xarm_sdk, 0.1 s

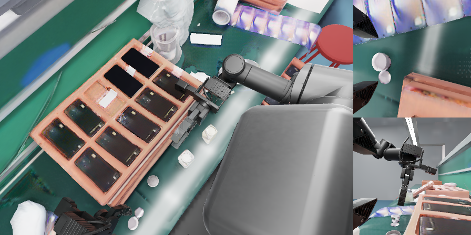R 249 -71 187, 10 99 0, 0 0 -100, 75. L 268 225 74, -21 -6 -98, 9 -99 4, 75. Camera 163 56 844, 18 -30 -94, -86 -52 0
right.set_servo_cartesian([249.2, -70.6, 187.3, -89.9, -0.2, -5.9])
right.set_gripper_position(589)
left.set_servo_cartesian([268.0, 225.5, 74.2, 177.8, 12.4, 4.9])
left.set_gripper_position(590)

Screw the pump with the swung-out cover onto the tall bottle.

right.set_servo_cartesian([248.9, -70.9, 187.1, -89.7, 0.0, -5.9])
right.set_gripper_position(580)
left.set_servo_cartesian([268.2, 225.4, 74.4, 177.7, 12.5, 4.7])
left.set_gripper_position(584)
